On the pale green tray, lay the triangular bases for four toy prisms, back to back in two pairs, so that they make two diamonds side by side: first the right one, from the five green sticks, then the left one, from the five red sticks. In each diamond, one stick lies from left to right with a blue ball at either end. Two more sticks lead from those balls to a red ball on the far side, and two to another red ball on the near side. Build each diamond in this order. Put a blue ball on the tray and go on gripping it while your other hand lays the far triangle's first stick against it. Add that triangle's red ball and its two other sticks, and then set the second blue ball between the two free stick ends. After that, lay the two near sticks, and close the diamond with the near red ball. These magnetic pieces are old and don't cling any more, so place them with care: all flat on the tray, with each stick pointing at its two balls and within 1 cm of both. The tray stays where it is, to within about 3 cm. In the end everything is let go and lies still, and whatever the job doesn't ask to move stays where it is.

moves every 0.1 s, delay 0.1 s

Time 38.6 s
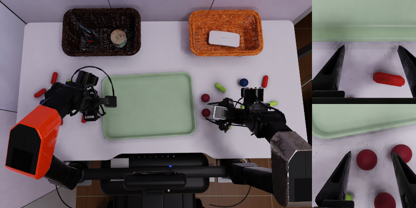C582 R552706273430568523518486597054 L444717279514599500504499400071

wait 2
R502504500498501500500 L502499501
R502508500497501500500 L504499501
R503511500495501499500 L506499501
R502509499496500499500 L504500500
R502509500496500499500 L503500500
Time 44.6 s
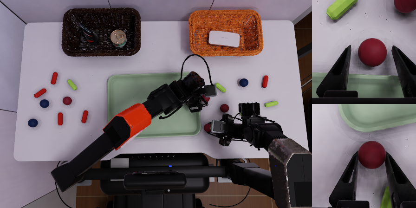C582 R555716257435575513519500598034 L556716288574567505506500400055

L499499502
L499500502
L499499503
L499499502
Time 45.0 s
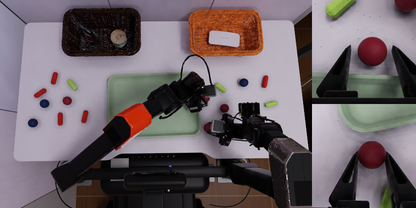C582 R555716257434575512519500598034 L556717288574567505506500400055

L499499502
hold
hold
R501501500500500500520 L500500500500500501460
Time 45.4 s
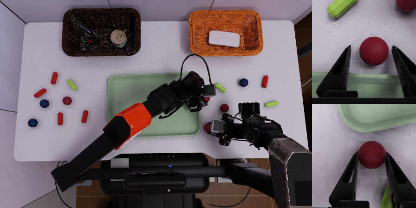C582 R555716257434575512519500598034 L555717289574567505507500400055

R501500500500500500520 L500500500500500501460
R500493501505500500517 L501500500500500500460
R500484502511500500500 L500504499499500501466
R500472502518500500500 L500495499500500499466
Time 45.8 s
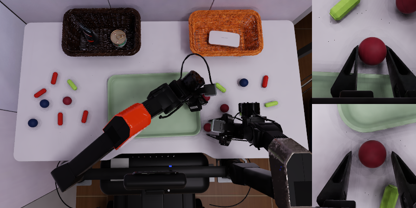C582 R555715258435574514519498598052 L555716289574567506507501400035

R500464501523500500500 L500485500501500498466
R504467502520506499500 L499472500502500497490
R508473503516511498500 L500460500504500495490
R517482505509521497500 L492459501504500495490
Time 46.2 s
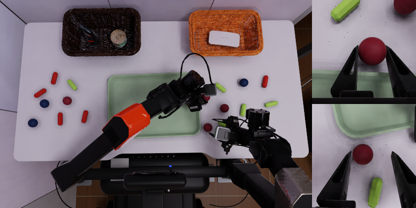C582 R556704259437570534524476594052 L555712289575566506507501400035

R523488506503529498500 L482465500503500498490
R528491507501537501500 L462476502502499503490
R532492507501541503500 L449482504502499505490
R534493505503543506500 L434484505502498508490
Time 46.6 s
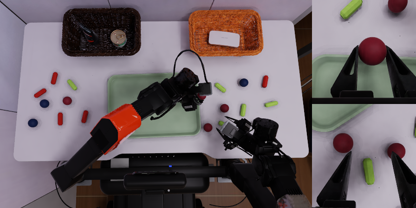C582 R566701262460571558563475574052 L546704289574567508506505400035

R535493504503543508500 L426483505502498509490
R536496502504543510500 L422483504502497509490
R536497501505544511500 L422484504502497509490
R536501497505543512500 L422488503502497509490
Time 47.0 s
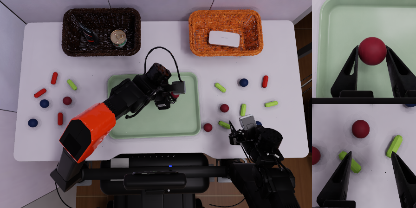C582 R581699265496567574597485519052 L518701290564576510507508401035

R534502496506542513500 L422490503502497509490
R536504493508543513500 L421493503502497510490
R534505491509542513500 L422495503502497510490
R529507489508535511500 L423498503501496510490
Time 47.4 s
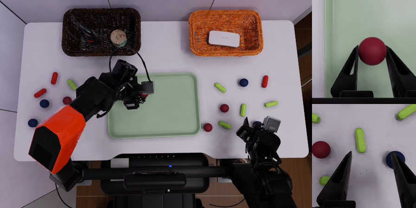C582 R596700263531562572590506456052 L488700291552584513507511401035

R524507490507530508500 L423500503501496510490
R517510492503521505500 L423502503501496510490
R509513495498512503500 L423503503502496510490
R504513497495506502500 L434504502501496509490
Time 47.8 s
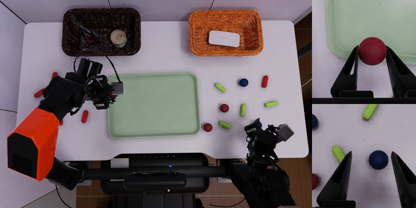C582 R605702260550561562566520428052 L459702292539591515507514401035

R501511498494502501500 L445504501500497507490
R499507499496500500500 L464508500498498505490
R499503499 L476513500496497504490
L490514500495499502490
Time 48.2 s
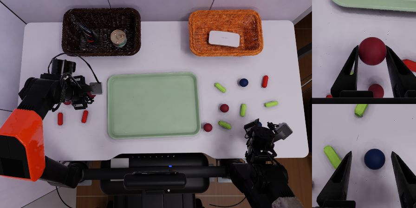C582 R606705260551564557563516424052 L440705292530594516509515401035

L497514500495500501490
L499508500497500500490
L500503500
hold
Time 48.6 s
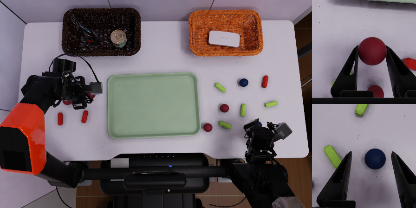C582 R606706260551564557563516424052 L438709292528595512509510401035

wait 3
R500506500495500501500 L501504500498500500490
R501512500491500501500 L502509500497500500490
R501519500487500500500 L503515500495500500490
R501521501486500500500 L503517500494500501490
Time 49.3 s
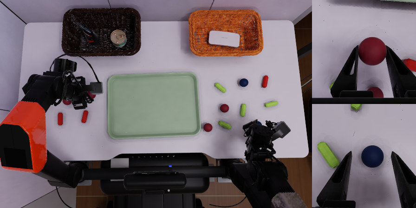C582 R606709259551569552563511423052 L438711292528596509509507401035

R500517501488500500500 L502515500494500501490
R500511501492500500500 L502513500495500500490
R501505502496499500500 L502508500
R501501502 L501505500
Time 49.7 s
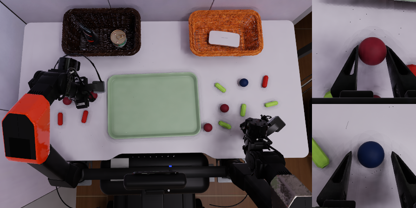C582 R606715259551575542563500423052 L438716292528596503509501400035

L501502500
hold
R500499502
R500499502
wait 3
R500500500501500500460 L501500500500500501534
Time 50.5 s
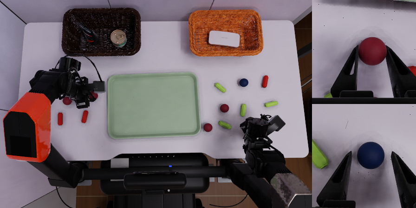C582 R606715259551575541564499423052 L438717292528596503509500400035

R500500500501500500460 L501500500500500500534
R500501499500500500460 L501492500502501500529
R500501499500500500466 L499485501505500500510
R500493500505500500466 L499472501509500499500
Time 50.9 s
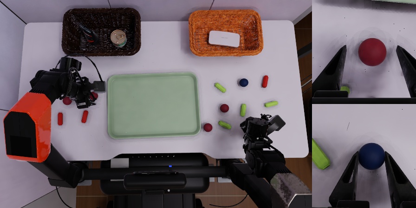C582 R606715260551575542564500423034 L439716292528596503509501400067

R500484500510500499466 L499463501512500498500
R500472501518500499490 L492465505512495496500
R499465502523500499490 L484470509511489493500
R493468507518493499490 L467482517509479488500
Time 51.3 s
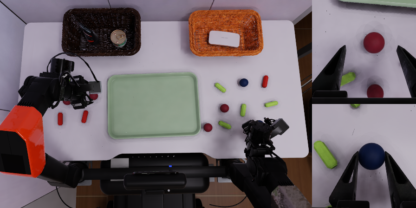C582 R606708260551568553564511424034 L438705293532593517513513402068

R487475511510486499490 L456490522508472484500
R475484519500474498490 L450499523506470484500
R468488525494466496490 L452505520505472484500
R460491527492459494490 L465511514502479489500
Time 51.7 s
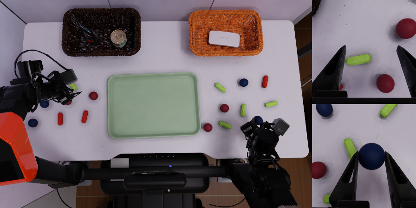C582 R598700265535563570583515446034 L423701302541582540549517414068

R455493528492455493490 L475517508499486493500
R452495525494453494490 L490516503497494496500
R451497522495452495490 L494514500496498498500
R452499518497453496490 L497507500
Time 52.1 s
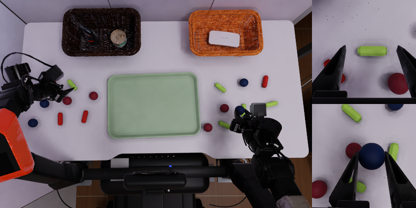C582 R579697274492567574600502509034 L416706305542578546563511423068

R454501517498454498490 L498503500
R455503514501454501490
R456505513502455503490
R460508511504459507490
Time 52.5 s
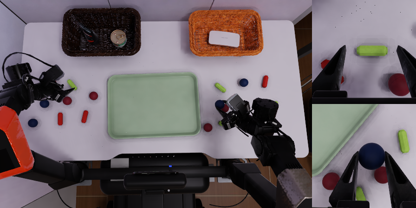C582 R560696279448565556572497570034 L415707305542579545563510423068

R462510511506460510490
R467512510507464513490
R469513511508467516490
R476514510507475516490
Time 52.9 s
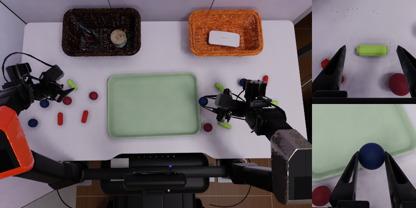C582 R545696282416548526524490597034 L415707305542579545564510423068

R482515509505481515490
R489517507501488511490
R493519506496494507490
R497518503495497503490
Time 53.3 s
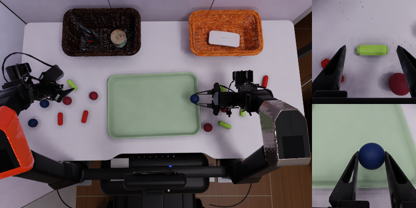C582 R539700285405530507503484599034 L415707305542579545564510423068

R498515501495499501490
R499508500496500500490
R499503499
hold
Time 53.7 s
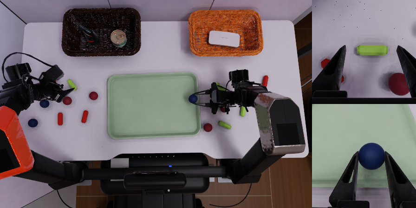C582 R538705285404529505502489599034 L415707305542579545564510423068

hold
R498505500499499500490 L499507500498500500500
R498510499497499500490 L499514499497500499500
R499516499494499500490 L500523499494500498500
R499518499493500500490 L501528500492500498500
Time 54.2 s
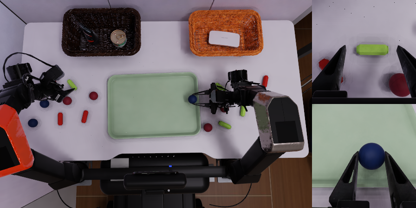C582 R538707285404529503501492600034 L415710305542580543564507423068

R499517500494500500490 L501523500493500499500
R499513500495500500490 L501516500496501499500
R499509499496500500490 L501507501
R499505499 L501502501
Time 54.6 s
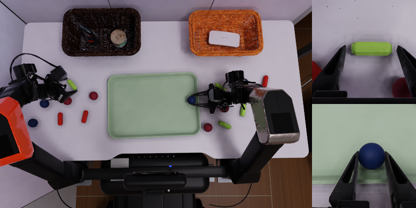C582 R538712285405530502501498600034 L415717304544582537564500423068

R499503499
R500502499
R500502499
R500502499
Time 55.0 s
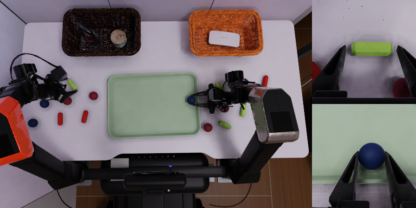C582 R538712286404529502501499600034 L415717304544582537564500423068

R500502500
R500502500
R500502500
R500502500
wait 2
L500501500500500500460
L500501500500500500460
L500501500499500500460
L501501500499500500460
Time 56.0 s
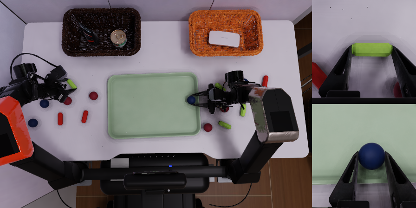C582 R538712286404529501501499600034 L415717305544582537564501423052

L500493500502500501460
L500484499504500501460
L500471500508500502490
L500462501511500503490
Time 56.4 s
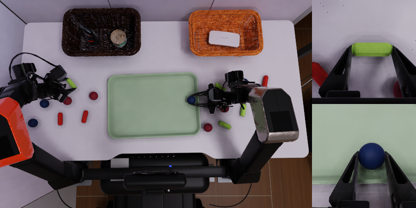C582 R538712286404529501501499600034 L415715305544581539564503423052

L509463499510500503490
L518468498508500502490
L537478495504502501490
L550486494
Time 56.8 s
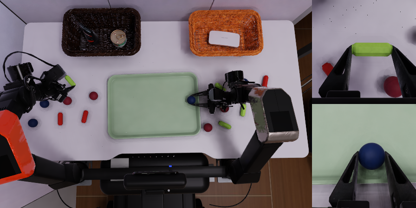C582 R538712286404529501501499600034 L420703305541578547564512424052

L566490491500504499490
L574490490499505499490
L578491489499505499490
L579492490499505498490
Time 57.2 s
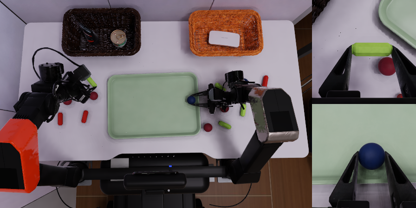C582 R538712286404529501501499600034 L444701303542579545563510423052

L579493490499506498490
L579496491499506499490
L579501491498505499490
L579503490498505498490
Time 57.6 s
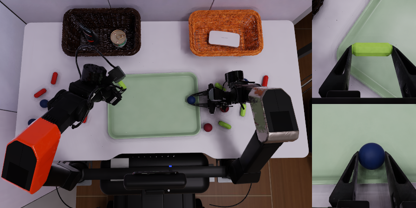C582 R538712286404529501501499600034 L474698300546578542559508420052

L578506490497505499490
L578508490497504499490
L577510491497504499490
L575512490497504500490
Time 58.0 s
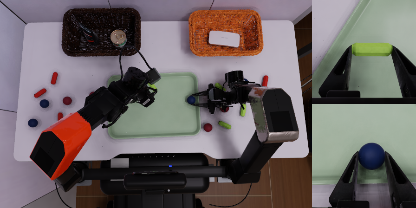C582 R538712286404529501501499600034 L503698297551577538556504417052

L563514492497503501490
L552516493497503501490
L531521497497501502490
L517525499497500503490
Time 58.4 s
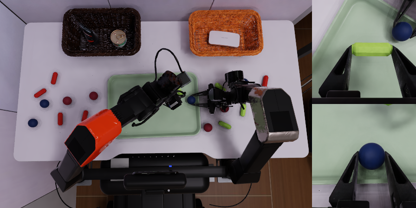C582 R538712286404529501501499600034 L526701294553578533553501415051

L506522500497500504490
L502517501498500503490
L500508501
L499503500
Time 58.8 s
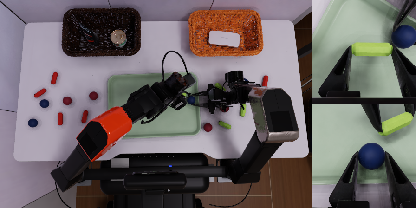C582 R538712286404529501501499600034 L529709294550581530552500415051

hold
hold
hold
hold
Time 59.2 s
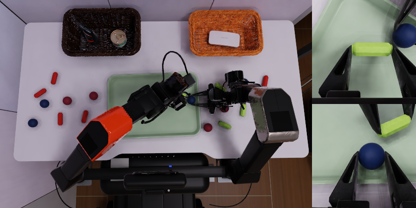C582 R538712286404529501501499600034 L529709294549582530552500415051

hold
L502503502
L505507504
L507512505
L508517506
L507516505
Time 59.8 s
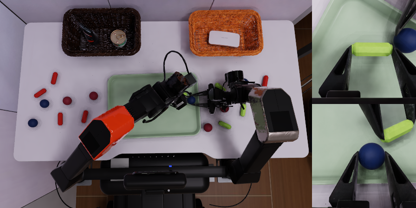C582 R538712286404529501501499600034 L530711295550581530552500415051

L506513503
L504508502
L503505501
L502503500
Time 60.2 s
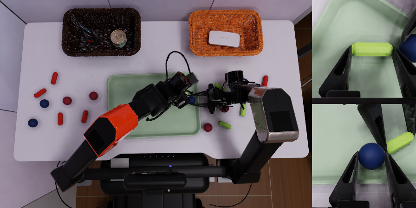C582 R538712286404529501501499600034 L532715297549582531553500415051

L501503499
L501502499
L502502499
L501502499
L501502499
L501502499
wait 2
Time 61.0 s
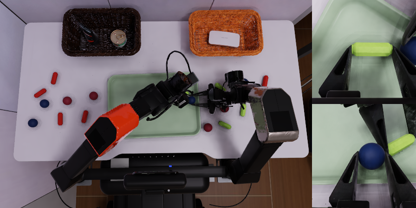C582 R538712286404529501501499600034 L532715297549581531553500415051

hold
L500500499500501501514
L500500499500501501505
L497494497
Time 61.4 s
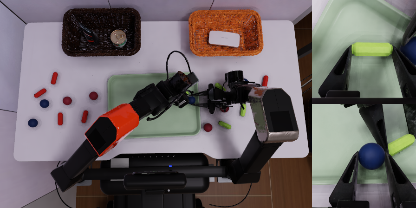C582 R538712286404529501501499600034 L532715297549582531553501415055

L494487492
L487476489
L483466487501500499500
L491463483502501497500
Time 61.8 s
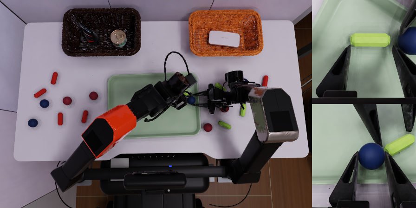C582 R538712285404529501501499600034 L529713294548583529552500415055

L498465481503501497500
L516474470503503497500
L529482460503504497500
L541490449503507496500
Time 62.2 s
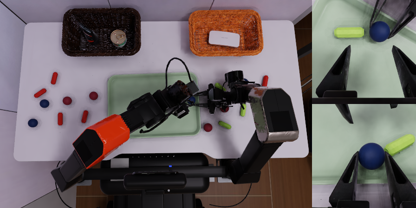C582 R538712285404529501501499600034 L533702284553580529549499413055

L546495445503507495500
L542502451503506496500
L537506458502505497500
L526511476502503498500
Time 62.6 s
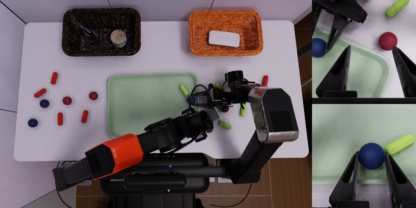C582 R538712285404529501501499600034 L550701262560576525540498408055

L518514489
L508514502
L504510507
L501503507
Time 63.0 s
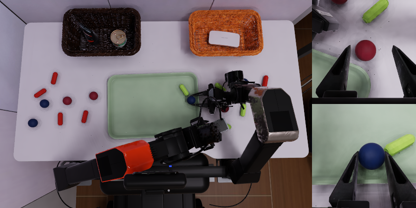C582 R538712285404529501501499600034 L556707256561575523537498407055

L500499507
L499496507
L499496507
L499497507
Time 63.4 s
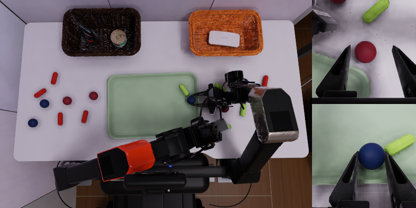C582 R538712285404529501501499600034 L557708257561576523537498407055

L498497507
L498497505
L499497503
L499499503
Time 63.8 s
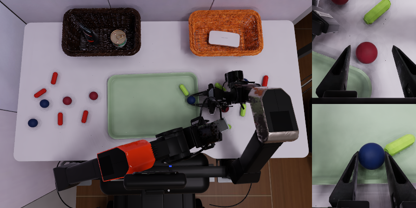C582 R538712285404529501501499600034 L557708257561575524538499407055

L499499503
L499499502
hold
hold
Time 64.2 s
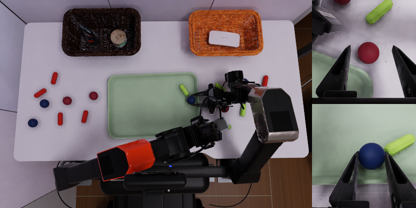C582 R538712285404529501501499600034 L557708258561575525538499408055

hold
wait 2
R499501501 L500507501499500502500
R499500503500500501490 L499513502499500503500
R498500504 L499520502499500504500
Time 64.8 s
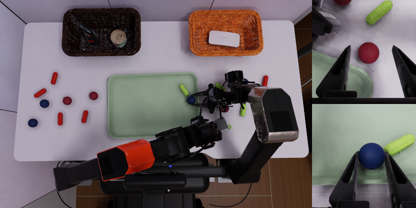C582 R538712286404529501501500600034 L557707258561575525539499408055

R498500503500500502490 L498528501499500506500
R499500502 L499524500499500505500
L499518500499500503500
L500508500
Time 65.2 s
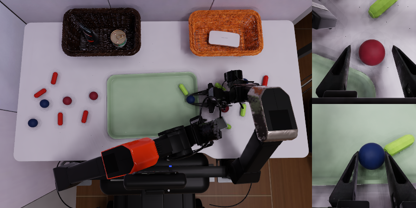C582 R537712286404527501501500600034 L556715258557579524539500408055

L500504500
L500502500
hold
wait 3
L500501500500500500460
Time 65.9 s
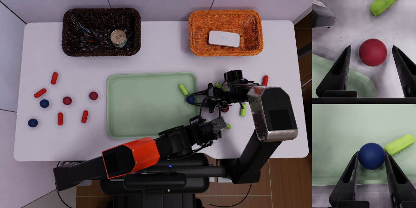C582 R537712286404527501501500600034 L556716258556579524539500408055

L500501500500500500460
L500501500500500500460
L500501500500500501466
L500493500500500499466
